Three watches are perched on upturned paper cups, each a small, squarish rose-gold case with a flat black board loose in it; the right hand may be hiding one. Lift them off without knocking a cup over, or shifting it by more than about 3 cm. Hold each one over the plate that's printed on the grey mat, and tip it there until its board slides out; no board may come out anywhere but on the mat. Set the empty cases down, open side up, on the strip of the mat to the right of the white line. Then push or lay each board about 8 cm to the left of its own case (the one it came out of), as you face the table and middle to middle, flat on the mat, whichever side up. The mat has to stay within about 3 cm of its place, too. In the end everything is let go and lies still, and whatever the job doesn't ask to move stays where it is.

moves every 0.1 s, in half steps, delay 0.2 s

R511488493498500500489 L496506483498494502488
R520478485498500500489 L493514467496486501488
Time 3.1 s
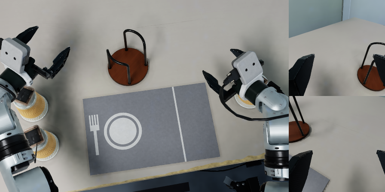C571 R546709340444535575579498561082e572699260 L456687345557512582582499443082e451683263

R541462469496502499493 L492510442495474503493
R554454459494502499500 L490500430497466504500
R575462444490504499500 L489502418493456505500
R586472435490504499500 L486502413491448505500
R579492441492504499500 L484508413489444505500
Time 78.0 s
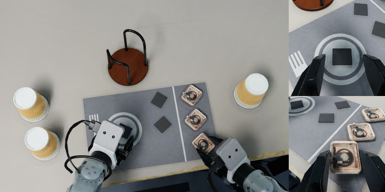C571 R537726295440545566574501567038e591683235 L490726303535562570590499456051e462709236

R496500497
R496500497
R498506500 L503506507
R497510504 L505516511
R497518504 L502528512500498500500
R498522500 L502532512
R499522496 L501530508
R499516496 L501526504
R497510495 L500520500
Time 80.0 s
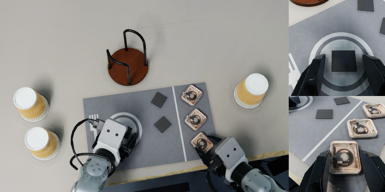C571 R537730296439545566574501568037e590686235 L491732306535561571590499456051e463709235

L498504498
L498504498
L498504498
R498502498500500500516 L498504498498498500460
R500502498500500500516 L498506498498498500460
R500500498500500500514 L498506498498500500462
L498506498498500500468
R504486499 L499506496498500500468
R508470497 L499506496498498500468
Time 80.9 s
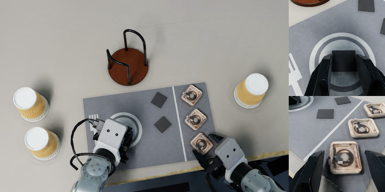C571 R537730296439545566574501568052e590684235 L491732306535561571590500457032e463709235

R526448502500502500500 L499500496
R539434510502504502500 L499494496
R557430524504508503500 L499484496
R566430536505508505500 L500474498
R561438539507508505500 L502474500
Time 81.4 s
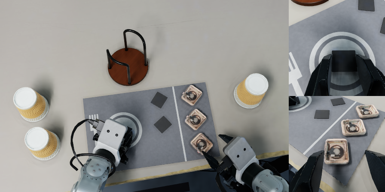C571 R544723295441548565574501567052e593675235 L491732305533562571590500457032e463709235

R555444540509508505500 L502480498
R537452536510506503500 L502488500
R530460529508504501500 L504492501
R517470521508502501500 L504494501
R510482516 L504496501
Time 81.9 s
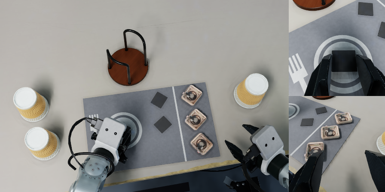C571 R554714299443547567577502564052e593664235 L490729305533562571591500458032e463709236

R507492509 L504496501
R505496507 L504496501
R505496505 L502496500
R505498505 L504496501
R505498505 L504496501
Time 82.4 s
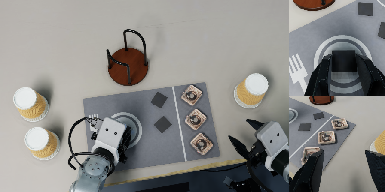C571 R555713300442545568577501564052e593663235 L490729305533562571591500458032e463709236

R505496505 L504496501
R505498505 L504496501
R505498505 L504496501
R505496507 L502496500
R505498505
R505498505
R505498505
R505498505
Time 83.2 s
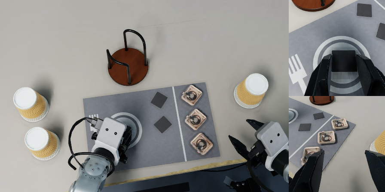C571 R555713300442545568577501564052e593663235 L491728305534562571591499458032e464709237

R505498505 L515490494500506500490
R503498505 L530480488500510500490
R501498504 L562474473498522502490
L584476461498530502490
L604492450498540502490
L613508445498544502490
L598528453498538502490
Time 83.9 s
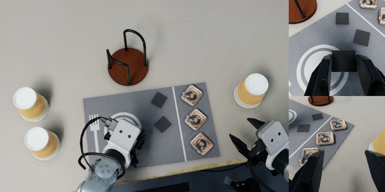C571 R556712301443544569577500564052e593663235 L503723301544561565583500444032e466709240

L580540465498530500490
L546546478498516502490
L526546486500508502490
L509532495
L504524499
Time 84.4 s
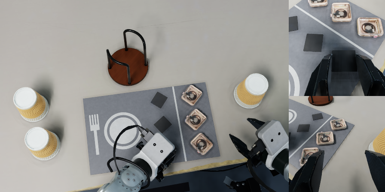C571 R556712301443545569577501564052e593663235 L519731293557562554570499428032e467709240

L500512500
L498510498
L498506498
L498506498
L498504500
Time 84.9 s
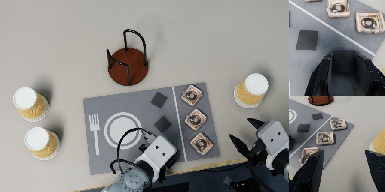C571 R556712301443545569577501564052e593663235 L519732293557562554569500428032e467710239

L498504500
L498504500
L498504500
L498504500
hold
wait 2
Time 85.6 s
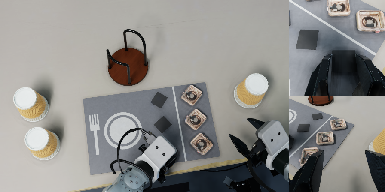C571 R556712301443545569577501564052e593663235 L519733294556562555570500428033e467710238

L500502498498500500521
L500502498498500500521
L500502498498500500518
hold
hold
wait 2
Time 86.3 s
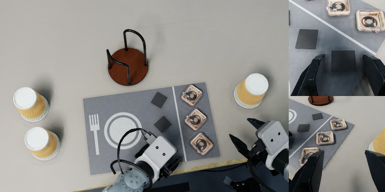C571 R556712301443545569577501564052e593663235 L519733293556562555570500428051e466709239

L490482499
L482462497
L452440499502496500500
L428428506502494498500
L401430512502492498500
L388434518502490498500
L398446518502490498500
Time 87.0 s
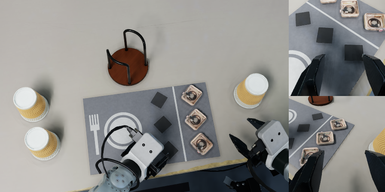C571 R556712301443545569577501564052e593663235 L507723294554563556573500431051e462708240

L417450516503492496500
L441460514503494496500
L456466512505496497500
L477478507e474482500
L489486507e482486499
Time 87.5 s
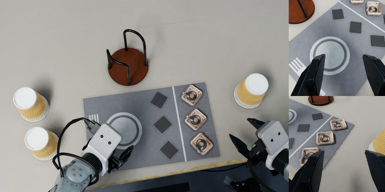C571 R556712301443545569577501564052e593663235 L490714297551563559577499436051e453703241

L499492504
L499494504
L497492506
L497492506
L497494506
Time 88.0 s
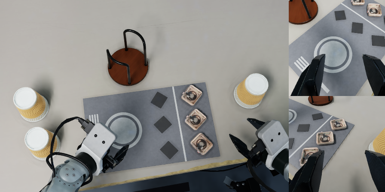C571 R556712301443545569577501564052e593663235 L489713296551562559576498435051e450701240

L497496506
L497494506
L497494504
L497494504
L497494504
L497494504
L497494504
L497494504
L499496504
L499496504
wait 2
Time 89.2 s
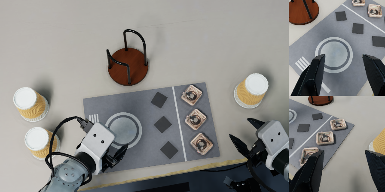C571 R556712301443545569577501564052e593663235 L489713297551562560577499436051e450701240

hold
hold
hold
hold
hold
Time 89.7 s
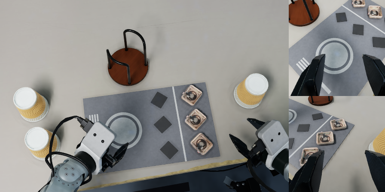C571 R556712301443545569577501564052e593663235 L489713297551562560576499436051e450701241

done
